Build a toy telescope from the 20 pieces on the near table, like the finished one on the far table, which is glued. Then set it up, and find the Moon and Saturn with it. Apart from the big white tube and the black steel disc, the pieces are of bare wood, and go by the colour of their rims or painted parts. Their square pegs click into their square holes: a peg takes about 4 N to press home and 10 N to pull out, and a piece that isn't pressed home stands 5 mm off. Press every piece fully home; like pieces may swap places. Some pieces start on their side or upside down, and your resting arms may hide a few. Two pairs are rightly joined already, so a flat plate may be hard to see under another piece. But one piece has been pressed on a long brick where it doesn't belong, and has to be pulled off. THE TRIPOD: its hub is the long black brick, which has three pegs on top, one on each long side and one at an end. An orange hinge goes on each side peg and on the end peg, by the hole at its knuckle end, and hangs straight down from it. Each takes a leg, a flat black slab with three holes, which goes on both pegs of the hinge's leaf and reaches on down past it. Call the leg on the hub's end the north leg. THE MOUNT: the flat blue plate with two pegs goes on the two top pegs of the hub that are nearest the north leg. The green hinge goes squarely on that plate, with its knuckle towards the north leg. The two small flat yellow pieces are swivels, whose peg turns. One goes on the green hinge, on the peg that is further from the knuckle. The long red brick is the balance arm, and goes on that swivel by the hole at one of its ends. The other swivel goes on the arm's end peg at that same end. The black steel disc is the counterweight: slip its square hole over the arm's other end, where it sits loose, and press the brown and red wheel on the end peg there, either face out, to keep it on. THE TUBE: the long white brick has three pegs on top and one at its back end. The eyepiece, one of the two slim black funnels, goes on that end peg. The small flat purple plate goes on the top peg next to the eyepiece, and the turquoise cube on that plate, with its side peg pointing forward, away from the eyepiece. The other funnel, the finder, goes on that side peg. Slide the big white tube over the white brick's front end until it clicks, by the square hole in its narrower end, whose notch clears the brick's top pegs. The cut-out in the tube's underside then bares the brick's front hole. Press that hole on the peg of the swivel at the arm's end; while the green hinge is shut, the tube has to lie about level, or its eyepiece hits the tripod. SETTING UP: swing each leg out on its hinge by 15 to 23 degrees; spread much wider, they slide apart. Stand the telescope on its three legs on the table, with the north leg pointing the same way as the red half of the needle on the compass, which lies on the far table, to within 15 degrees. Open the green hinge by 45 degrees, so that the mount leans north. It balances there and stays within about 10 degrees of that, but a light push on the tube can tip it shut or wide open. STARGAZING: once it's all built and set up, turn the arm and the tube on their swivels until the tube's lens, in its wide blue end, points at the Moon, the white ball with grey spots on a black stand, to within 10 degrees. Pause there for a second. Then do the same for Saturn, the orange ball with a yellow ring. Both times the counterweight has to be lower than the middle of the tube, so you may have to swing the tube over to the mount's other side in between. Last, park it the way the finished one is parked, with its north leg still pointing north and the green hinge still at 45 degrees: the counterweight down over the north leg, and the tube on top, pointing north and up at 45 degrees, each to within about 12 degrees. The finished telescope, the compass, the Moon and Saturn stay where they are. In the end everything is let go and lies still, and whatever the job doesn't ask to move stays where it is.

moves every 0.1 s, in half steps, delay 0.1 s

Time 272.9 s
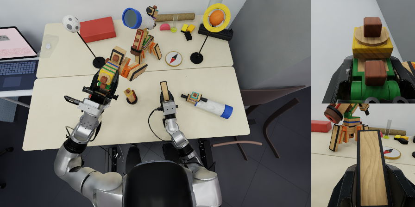C574 R508652310482497598598490518031e539655227 L467580299548441565587538469031e423623235

R502470470532492508490 L504508502531488550490
R507468474527492512490 L506514506529488550490
R513466483525492517490 L506516506529490550490
R519466491523492519490 L506516506529490548490
R524466497521492523490 L506516506527490548490
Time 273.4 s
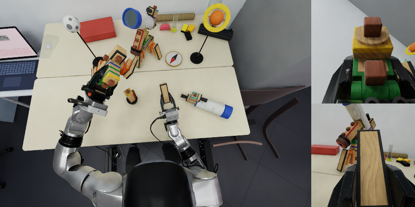C574 R507643305476473593597492523031e542654224 L468582300566449556567574488031e423621237

R528462500519492525490 L508516506527490548490
R528458502518492527490 L506514506527490548490
R530460502519492525490 L506514506527490548490
R530460504521492525490 L506516506529490548490
R532460504520492527490 L508518504529488548490
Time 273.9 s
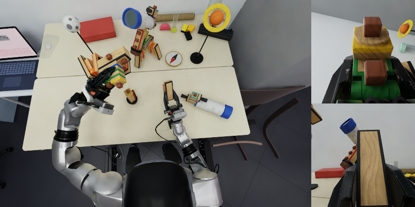C574 R511634305475454585595504530031e543654226 L471587302579467552533594509031e424619240

R532460504520492527490 L512526499529490546490
R532460502520490527490 L516530493532492544490
R530460502518492527490 L521528489534494544490
R528460500516492527490 L525526485536494544490
R520458493508490527490 L527528484536494544490
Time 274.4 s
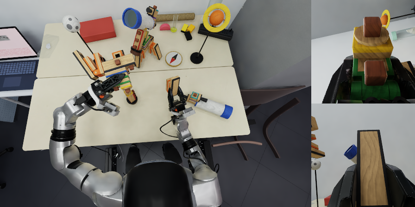C574 R515624305478436573590515541032e542653231 L474596301584488552495595530031e423617240

R511456487503488524490 L527528484536494544490
R496448474495486524490 L525524487538494542490
R484450465489484521490 L527524488538494542490
R474448458483482521490 L527526488536494542490
R468446456479482519490 L527526486536494544490
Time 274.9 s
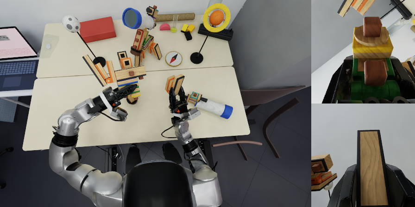C574 R514612300482432571582530549032e543653231 L481605298584507555461577551031e423617238

R464446458479482519490 L527528488536494544490
R462450460479482517490 L527530490536494544490e504512502
R464462472481486513490 L527530490532494540490e506514504
R465470482485488509490 L525528489530494536490
R472486494490492505490 L519520491526494530490
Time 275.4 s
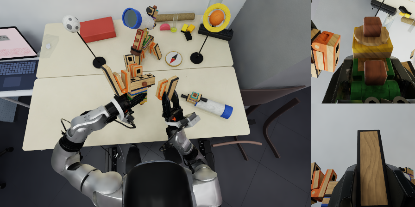C574 R506599292481438576571545555032e541653231 L486614296576522561437545563031e423619238

R478496501492496502490 L516516495521496521490
R486502505494498502490 L512510497515496513490
R490504505 L508504498512498507490
R496506506 L506496498508500500490
R500508506e506498504 L504494498
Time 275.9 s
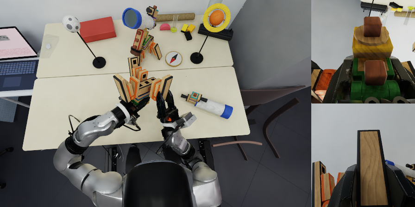C574 R502597291480439577567548556032e538653234 L488618295570526566429525566031e424620239

R502508504e508498502 L504494498
R502508504 L504494498
R502508504 L504492498
R502508504 L504494498
R502506504 L504496498
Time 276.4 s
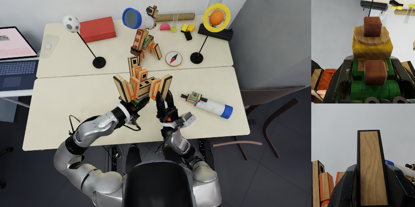C574 R502597291480439577568548556032e539653235 L488618295570524567429524566031e424620239

R502504502
hold
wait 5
R498502502
R496504504502502502490
R494508504
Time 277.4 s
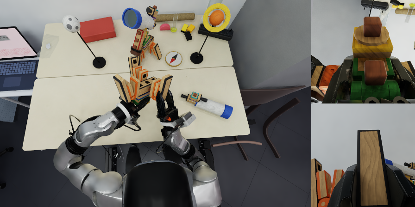C574 R502598292481440578568549555032e539653234 L489618295571524567429525566031e424620239

R490508501
R494502504
R496496508
R494496504
R488498497
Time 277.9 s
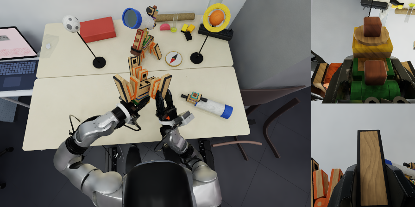C574 R501599293482439578568549554032e538653234 L489618295570524567429525566031e424620239

R490502497
R492502502
R494502504
hold
hold
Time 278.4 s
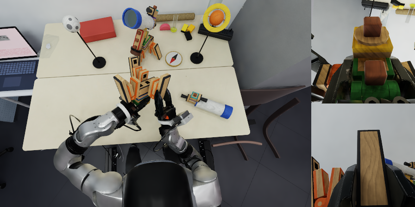C574 R501599293482440578568549554032e537653235 L489618295571524566430525566031e424620239

hold
R486510507496498496490 L511496489500506498490
R477518515492496492490 L519492481500512496490
R471524516491496489490 L526488473502516496490
R473524514491496489490 L528488472502518496490
R479520511492496492490 L525488475502516496490
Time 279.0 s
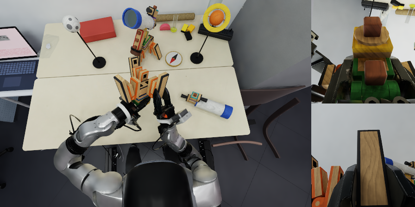C574 R499599294481440578568549554032e537653236 L489618295571524567429525566031e424620239

R481520509492498492490 L526488473502518496490
R488514505494498494490 L519492479500514496490
R490510503494498496490 L515496485500510498490
R494508502496500498490 L511496489500508498490
R496506502 L508498492500506498490
R498502500500500498490 L504500496500502500490
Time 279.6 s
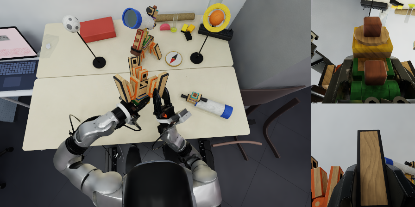C574 R499599295481440578568549554032e536653236 L489617295570524567429525566031e424620239

R500500500500500500490 L500500500
R502498498 L498502500500500500490
hold
hold
hold
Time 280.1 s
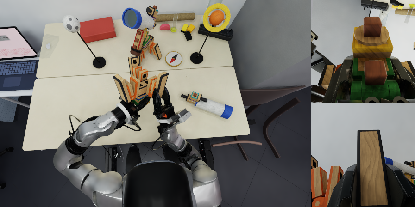C574 R499599295481440578568549554032e536653236 L489617295571524567429525566031e424620239

hold
R502502496508506506490
R504502494517512513490
R505502490523516517490
R504502492517512511490e484500497 Le500500502
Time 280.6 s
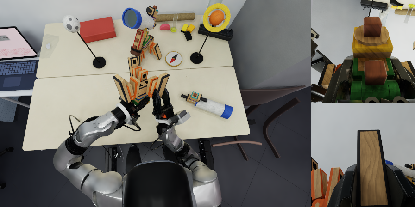C574 R499599294486436575568550554032e534653235 L489618295570524567429525566031e423620239

R504502492515512511490
R502502494510508507490e496498508 Le500500502
R500500496506506504490e501496512 Le500500502
R500502494510508507490
R500502496508506506490e495496510 Le500500502
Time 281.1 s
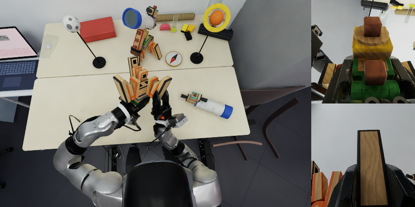C574 R500599293495428570568549555032e532653235 L489618295571524567429525566031e423620239

R500502498506504504490e501496512 Le500500502
R500502496510508507490
R500502496508506506490
R500502498506506504490
hold
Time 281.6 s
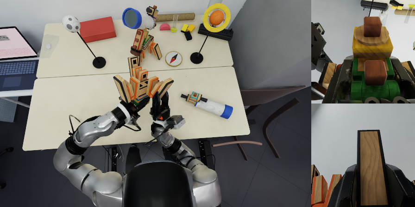C574 R501600292503425566568550554032e530653237 L489618295570524567429525566031e423620239

hold
hold
hold
R498500500500500498518
R498500500500500498518
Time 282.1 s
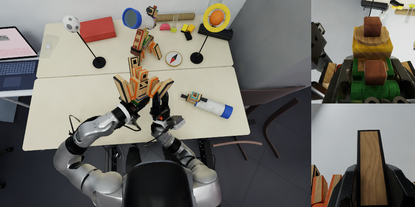C574 R501600292503424565568549554033e530653237 L489618295571524567429525566031e423620239

R498498500500500500513
R500496496 L496500506
R500498496 L496500506
L496500504
hold
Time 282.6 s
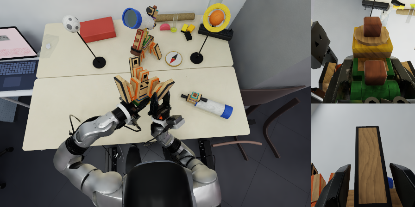C574 R501600292503425566569549553048e530653237 L489618294571524566430525567031e423620239

hold
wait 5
Le492472494
Le485444487
Le487428485
L510506495496502496490
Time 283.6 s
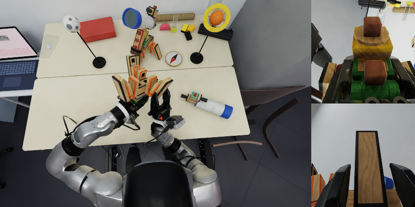C574 R501600292504424565568549554048e530653237 L488617295570524568428522566031e422615237

L502510498
L496502502
L492494504
L496492502
L498496502
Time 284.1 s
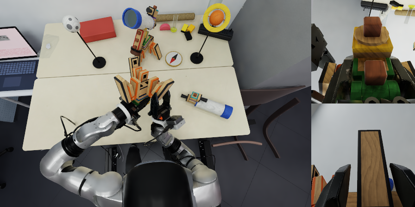C574 R501600292504424565568549554048e530653237 L489618295570524567429525566031e421611237

hold
hold
hold
hold
hold
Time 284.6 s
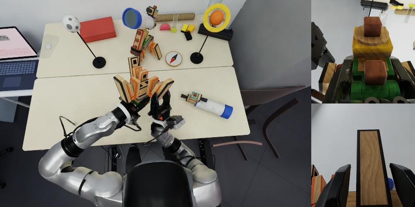C574 R501600292504424565568549554048e530653236 L489618295570524567429525566031e421610237

hold
R507512490500500498500
R511524481498498496500
R535530476496498494500
R557526477494496492500
R561520484492496494500
R567514492490496495500 L504498496496502496490
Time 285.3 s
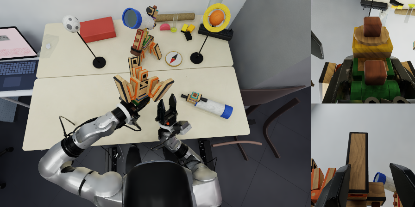C574 R507606288498426567571546553048e539654231 L489618295570524567429525566031e421610237

R574510496488498493500 L508496492494504494490
R566506502490500493500 L508496492494504494490
R566504502492498496500 L513494489493506490490
R570506502490498495500 L517492487491510485490
R574508502490500493500 L519490483487510481490
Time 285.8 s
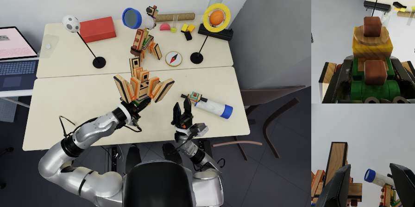C574 R520609287490432572573544552048e555649225 L490617293573523564432530567031e421610237

R568502502492502498500 L521492483487510479490
R556500503494502498500 L519492483487510479490
R548500503 L521490481487510479490
R536498502498502498500 L517490483487510481490
R528498502 L519490483487510481490
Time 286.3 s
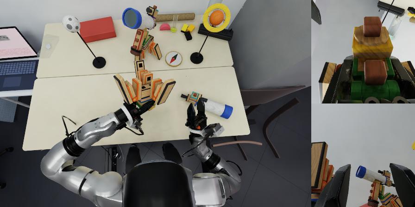C574 R531610286486436576574544550048e566641220 L494616290580518557441544568031e422612237

R520498503 L519488481485512479490
R514496503 L519486481483510477490
R510496503 L517484481483510475490
R508498502 L517484481483510475490
R508498502 L519482479483512475490
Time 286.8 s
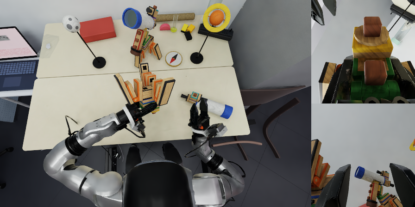C574 R533610286486437576574544550048e568640219 L497613287585511551453559565031e422613238

R508498502 L517480481483512475490
R508498502 L517480481481512475490
R504500502 L515482481481512475490
L513482483482512473490
L511480485482510473490
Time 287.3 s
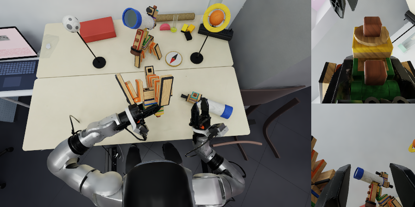C574 R534610287487436576575544549048e568639219 L501609284590502544469574560031e423616239

L511478487481510475490
L509478486481510475490
L509480486481510475490
L507480490482508473490
L507480490482508473490
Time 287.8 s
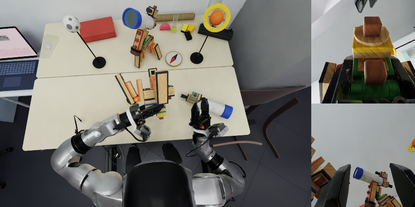C574 R534610287487437576575544549048e568639219 L502606282591491540486585551031e424618240

L505480488481510475490
L505480488481510475490
L505480488481510475490
L503482490480508473490
L503480490481508475490
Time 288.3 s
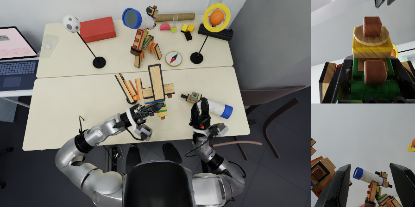C574 R534610287487437576575544549048e568640219 L503602282590480539503592540031e425621240

L502482492481508475490
L502482494481508475490
L500484494479508475490
L500484494479508475490
L500486494481508475490
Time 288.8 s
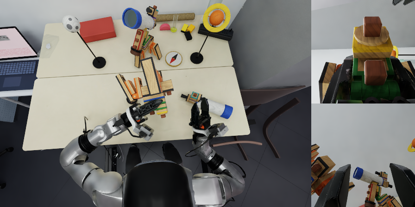C574 R534610287487437576575544549048e568640219 L502599283586471541520595526031e426624241

L500488496481508475490
L498488496481508475490
L498488496479508475490
L500490494487506483490
L503490488494506492490
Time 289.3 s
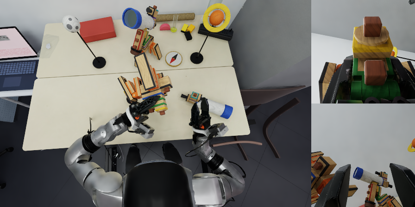C574 R534610287487437576575544549048e568640219 L501598285581464546535593511031e427628241

L505492486500506496490
L505494484502508496490
L505496486502506496490
L505496486502506496490
L505496490
